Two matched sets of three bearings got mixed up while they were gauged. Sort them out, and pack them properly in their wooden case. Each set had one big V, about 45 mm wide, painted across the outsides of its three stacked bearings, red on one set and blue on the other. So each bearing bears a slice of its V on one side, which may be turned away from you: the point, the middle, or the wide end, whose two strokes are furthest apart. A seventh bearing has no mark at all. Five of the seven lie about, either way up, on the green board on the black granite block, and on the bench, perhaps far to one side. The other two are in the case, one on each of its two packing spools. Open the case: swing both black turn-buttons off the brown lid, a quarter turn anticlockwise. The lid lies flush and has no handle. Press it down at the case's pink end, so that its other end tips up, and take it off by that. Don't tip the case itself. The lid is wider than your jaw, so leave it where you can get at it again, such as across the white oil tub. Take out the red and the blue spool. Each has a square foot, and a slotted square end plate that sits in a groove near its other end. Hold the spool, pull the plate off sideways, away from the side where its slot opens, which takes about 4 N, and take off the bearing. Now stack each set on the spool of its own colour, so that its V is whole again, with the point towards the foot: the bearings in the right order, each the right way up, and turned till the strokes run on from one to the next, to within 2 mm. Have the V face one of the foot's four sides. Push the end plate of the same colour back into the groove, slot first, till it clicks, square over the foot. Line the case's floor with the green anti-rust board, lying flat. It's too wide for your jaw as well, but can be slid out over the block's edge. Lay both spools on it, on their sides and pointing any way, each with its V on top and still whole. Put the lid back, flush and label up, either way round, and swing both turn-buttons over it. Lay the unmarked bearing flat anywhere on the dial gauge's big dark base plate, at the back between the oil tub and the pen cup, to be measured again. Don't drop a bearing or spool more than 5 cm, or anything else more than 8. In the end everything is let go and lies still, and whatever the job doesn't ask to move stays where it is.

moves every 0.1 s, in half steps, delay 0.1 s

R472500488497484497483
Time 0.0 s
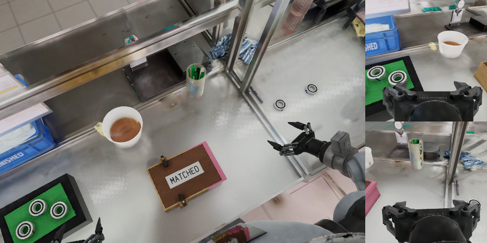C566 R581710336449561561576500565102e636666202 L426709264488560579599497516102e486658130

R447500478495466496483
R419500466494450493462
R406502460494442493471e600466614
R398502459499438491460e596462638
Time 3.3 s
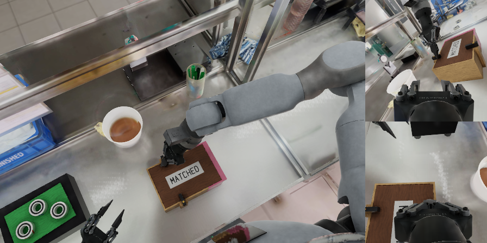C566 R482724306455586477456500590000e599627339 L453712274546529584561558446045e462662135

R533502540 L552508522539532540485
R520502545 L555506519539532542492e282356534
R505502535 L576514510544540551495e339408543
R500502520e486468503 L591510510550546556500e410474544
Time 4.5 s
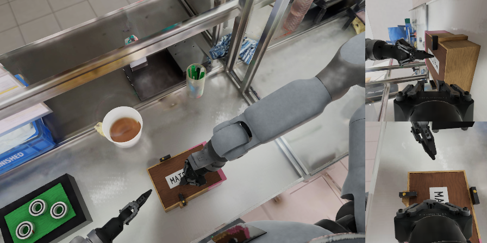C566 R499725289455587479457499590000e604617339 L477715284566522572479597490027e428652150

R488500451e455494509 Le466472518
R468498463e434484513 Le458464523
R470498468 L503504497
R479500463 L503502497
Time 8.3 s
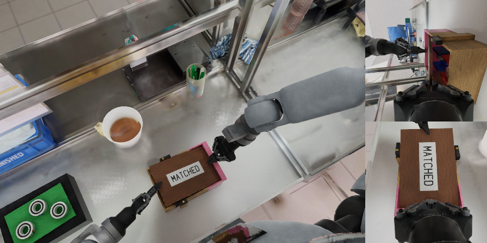C566 R523725310456587478456500590005e627603328 L485718292567521572480597490006e421654160

R538410518499500502539e585480438 L501460498500500500495
R538426523502500501540e577494441 L484440517499500502495
R525442517501502503535 L469432533498500504495
R512468507501500503523 L435448562501500509495
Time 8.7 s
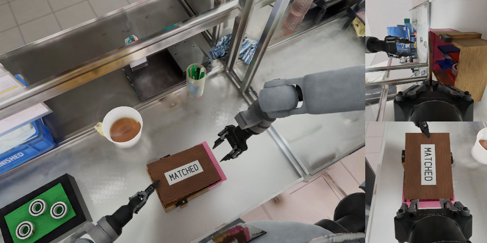C566 R529710313456587477456501590053e639599319 L482711294566524571479597487006e417649161

R502490501502500501512 L415470577498502510495
R500498494 L396482587497498512495e478518553
R500498496 L396484587497498512495e476518557
R500498496 L400486584495498511495
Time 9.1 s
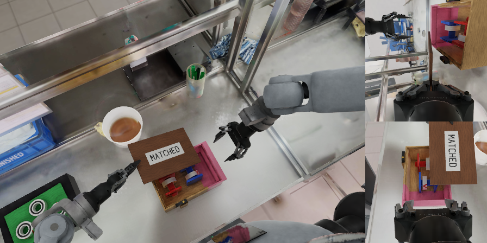C566 R530708314455587478456500590070e642599316 L465705309565529570472595486006e412650170

R500498496 L396484587495498511495
R500498496 L399484585495498511495
L396482588495496511495e455462592
Re493488501 L397484585495498511495e443420600
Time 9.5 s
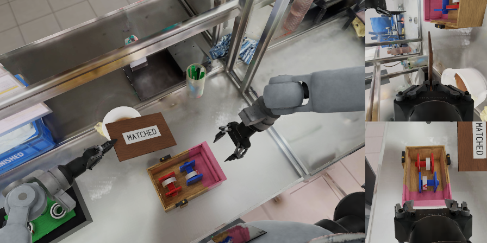C566 R530708314455587478456500590070e641599316 L446701326562537569465592482006e408653184

Re493486501 L392488581495498511495
L413494563494498508495
L430496549494498508495
L466500525
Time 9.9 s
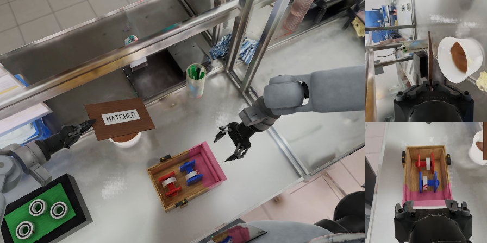C566 R530707314456587478456500590070e641597317 L428699341559543568459589479006e400638202

L488500508
hold
hold
L502496501
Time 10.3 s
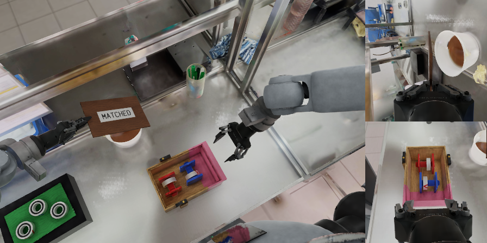C566 R530707314455587478456500590070e641597317 L425699343558545568458588478006e399635206

L502496501
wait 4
L503520499
L502542494
L497552492500500500509
L490546492
L485542494500498500514
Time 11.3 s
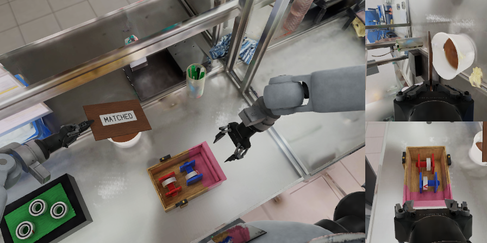C566 R530707314455587478456500590070e641597317 L425705342559544568458589479006e399636207

L482548492e499498517
L485552489e500496520
L484548491497500501495
L485546494
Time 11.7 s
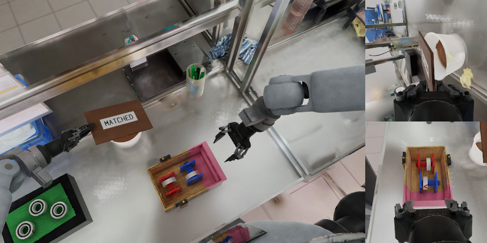C566 R530707314455587478456500590070e641597317 L423713341559543569459589479018e399637210

L488550493
L490552492497500501510
L492548494497500501511
L487538490499500502515e500500515
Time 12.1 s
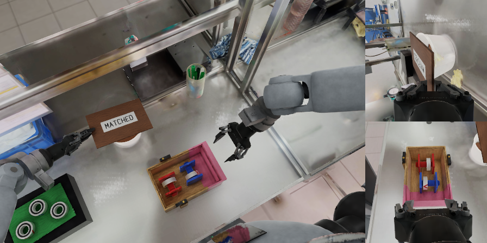C566 R530707314455587478456500590070e641597317 L421721340559543568459589479018e400640213

L484532482499500502509e498492510
L470502463497500503505
L462474447496500505500
L515454448483504515506
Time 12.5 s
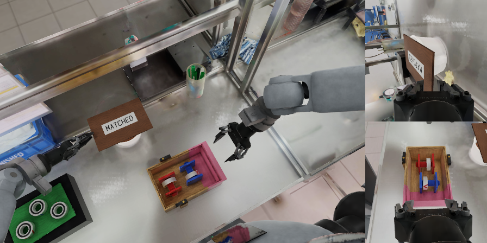C566 R530707314455587478456500590070e641597317 L417723335559544568458588479030e399638212

L586450456468510524506
L648446469468518524513
L652466464468518524511
L648490458465518522516
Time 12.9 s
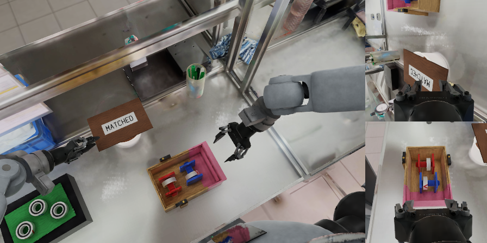C566 R530707314455587478456500590070e641597317 L431715327552567553443573462040e398628204

L642502458464518524511
L639508459464518524516
L635512457464518524511
L629516457464518524514
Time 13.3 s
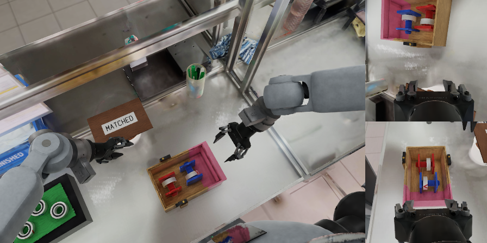C566 R530707314455587478456500590070e641597317 L458715319543586527428551452059e398625216

L628516458465516522509
L624518459463516521506
L621518460463516521500e569512655
L612516465463516521500e588510652
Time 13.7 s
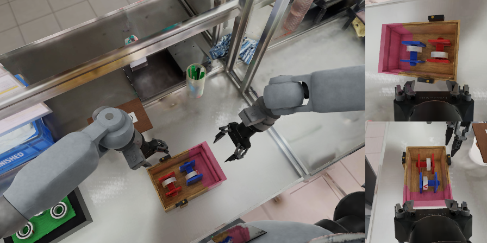C566 R530707314455587478456500590070e641597317 L485718310530595498417525451070e406624245

L614512466462514519500
L585510477471510516500
L560506486479506513500
L525506493488502508500e545476543
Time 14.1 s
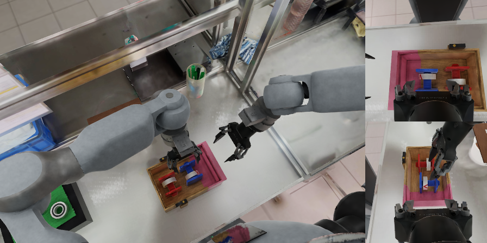C566 R530707314455587478456500590070e641597317 L507719303518595473410504456070e424625270

L504506500e518474519
L487506505
L496504500
L496504500
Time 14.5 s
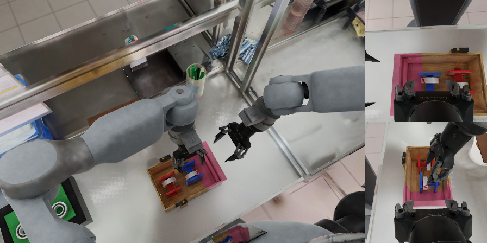C566 R530707314455587478456500590070e641597316 L509720302516594469410501456070e429622275

L496504500
L496504498
L496504498
L496504498
L496504498
L496504498
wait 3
R511474524494500508500 L504524495
R521446548491502516500 L509546489
R515442604493506521505 L510554480e513506510
R505448628491506527505 L510550482e513500510
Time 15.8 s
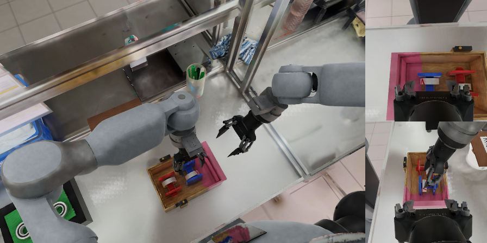C566 R532700318449582473455501589071e645599313 L510726301515594469410500456070e430625275

R495470646489508526505e485528524 L505542487
R489490645488506523500e464534545 L505538489
R492496618492506518500 L504522491500498500475
R497496594495506513500 L502508496500498500475
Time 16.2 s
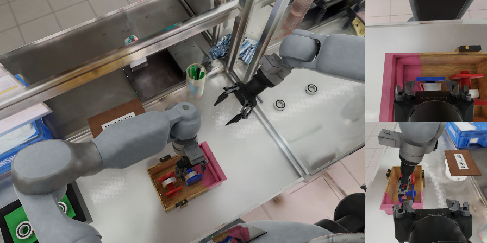C566 R530693344434568468456500590076e643603317 L512734298515594469410500456067e432626277

R501498550495502507500 L502500501500500500482e505488504
R503504523 L502500501500500500485e505488504
R502502505 L500476500500500500485
L500450500500500500485
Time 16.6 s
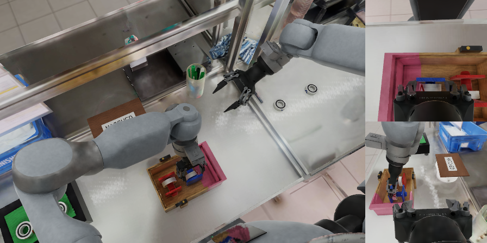C566 R530693353431564467458500591076e638604321 L512734298515594469410500455062e431623277

L501406503
L503378503
L503378512506508496490
L504390517508512490490e488422482
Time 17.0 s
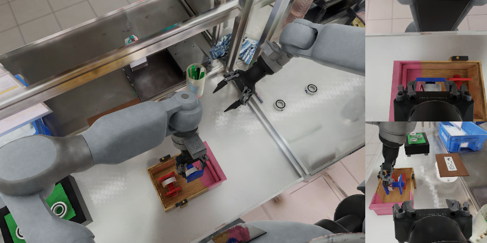C566 R530693353431564467458500591076e638604321 L512715298515594469410500456062e429615275

L503442529516526483490e483448480
L498488547527538477490
L499510543527540477490
L504508543528540475490
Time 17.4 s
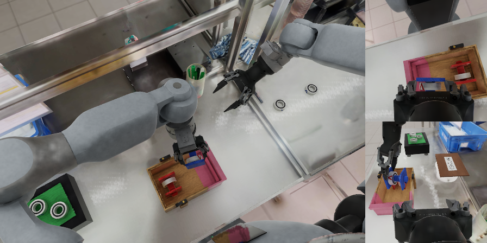C566 R530693353431564467458501591076e638604321 L511706306522595479404517478062e425608271

L506506544529542477490
L504506543528540479490
L507504544531540478490
L505506545532540481490
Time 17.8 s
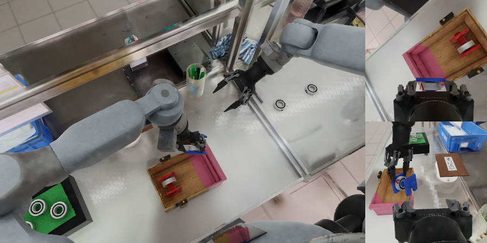C566 R530693353431564467458501591076e638604321 L512708316533594492407533512062e420613266

L489506552540546487490e515398495
L486510548540550487490e492472484
L492512544538546488490
L498510547538540488490
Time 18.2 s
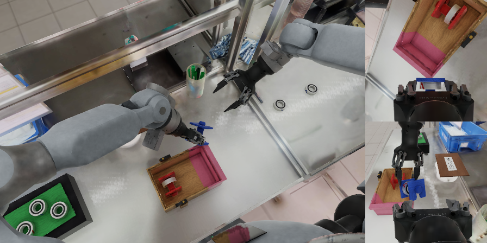C566 R530693353431564467458501591076e638604321 L512710326542591505420534550062e421601265

L504506547538536488490e492502492
L503504549540534488490e503486499
L496506550542536494490
L495508548541534496490
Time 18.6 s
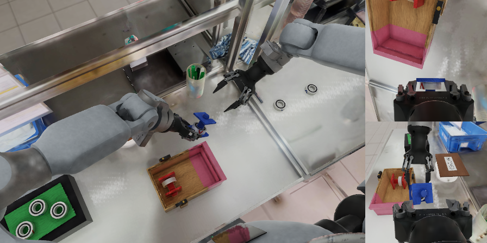C566 R530693353431564467458501591076e638604321 L513712336552583518441520578062e418604263

L496508542534526497490
L497508533528520496490
L498502521516510498490
L497500507
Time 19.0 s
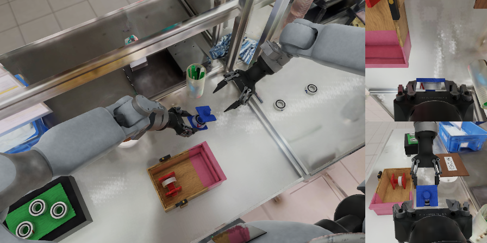C566 R530693353431564467458501591076e638604321 L512713344558577527457501590062e418607263

L500498504
L500498504
L501496503
L501496503
L501498503
hold
L501496503
L501496503
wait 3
R484516491
R470530483
R458542471497496501500
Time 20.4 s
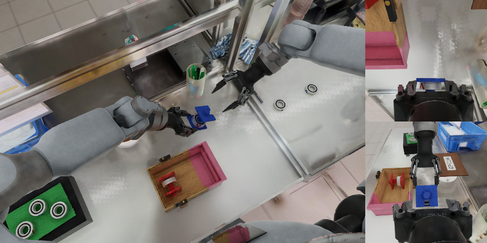C566 R528695353430564468458500591076e637605322 L512713344558577527458500591062e418607263

R454546470
R464538478
R475526483
R485512489500498500469e495516507
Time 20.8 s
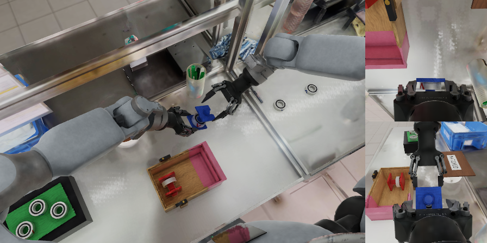C566 R520703348431564466457501590076e632607326 L512713344558577527458500591062e418607263

R494504493498498499469e502512501
R498500499500500500478
R502500501500500500485
R502500501500500500485
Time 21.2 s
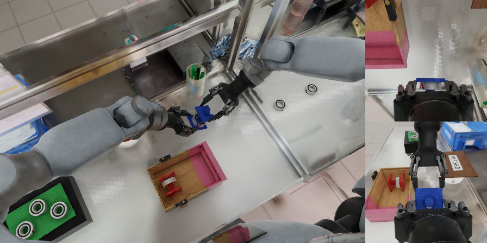C566 R519703347431564465456501590062e631609327 L512713344558577527458500591062e418607263

R500500500500500500485
R493496497
R483490493
R473482487
R467476482
R464472478
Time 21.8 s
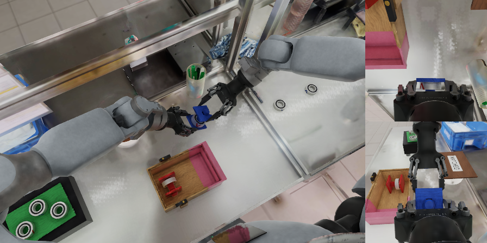C566 R516702346431564466457502590062e630608327 L512713344558577527457500590062e418607263

R467476482
R478484486
R490494492e503506499
R517466507e524500484
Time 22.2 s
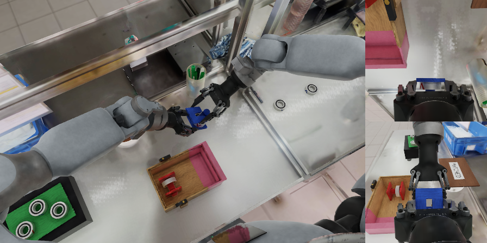C566 R510698343431564465456502590062e629606327 L512713344558577527457500591062e418607263

R536434517
R564450533496522483490
R585486536491542464490
R591522515488550460490 L512522514
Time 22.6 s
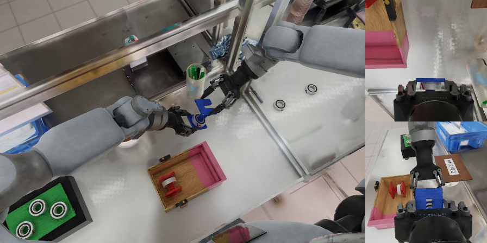C566 R521691348435570470467509594062e637605322 L512713344558577527457500591062e418608264

R584542503490554461490e558518449 L523542527
R568568483490556463490e548530457 L536566543
R547578472492558468490 L539576558
R536590456495558472490 L536576554
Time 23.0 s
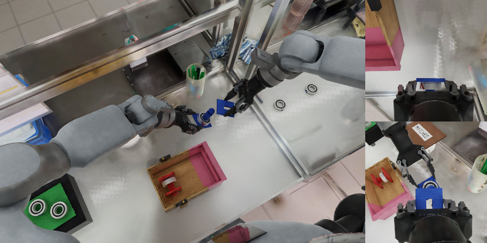C566 R537702350448585491513519597062e647606313 L519722350559577527458500591062e424614270

R531596452496560472490 L528574547
R528598449501562472490e475494524 L511562531e527560518
R525604445502566475490e459508541 L499552513e512554503
R532610440505570478490 L493530506
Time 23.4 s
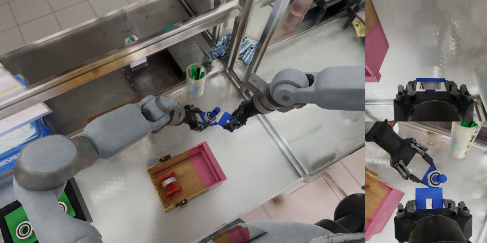C566 R542720346463592511558513581062e645606315 L524736358558576527458500591062e433625277

R537612438507570479490 L497510503
R531594441505552487490
R521576461507536494490e460564533
R514558478502518496490e478552517
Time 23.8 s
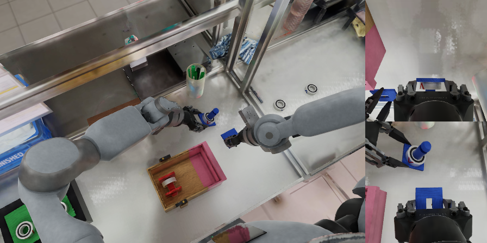C566 R548739338483594530588501547062e634613325 L524738358558577527457500590062e433628277

R504544486 Le494514493
R498520504 Le494514493
R502508501 L496502498
L496502498
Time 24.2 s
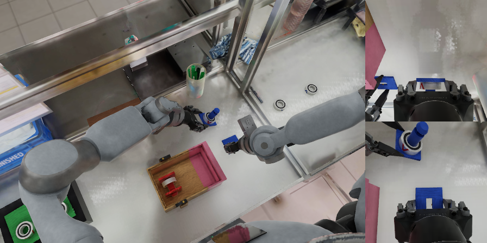C566 R549747335486594530591500542062e631620328 L524738358558576527458500591062e432629277

L496502498
L496502498
L496502498
L496502498
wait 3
R500500500500500500514 L499512497
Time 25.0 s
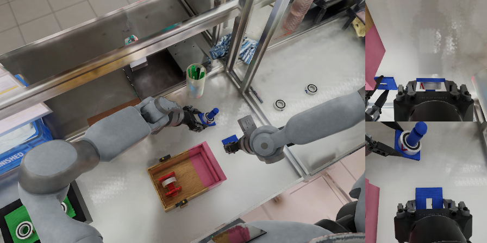C566 R549747335486594531591500542062e631620327 L524738358558577528457500590062e432630276

R500498500500500500514 L497522497
R500498500500500500511 L493526497500500500505
L488524497
L485532494499500502506
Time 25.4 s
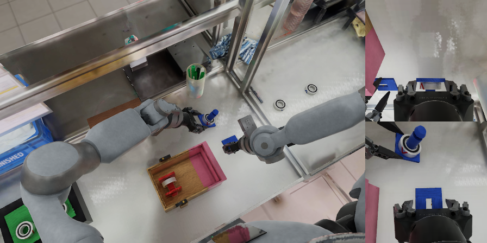C566 R549747336486594531591500542074e631620327 L524740358559576528458500591062e432632276

L483538493e499528493
R500484500 L487526495e497524492
R498468499 L494510498
R498460499 L496504500499500502515
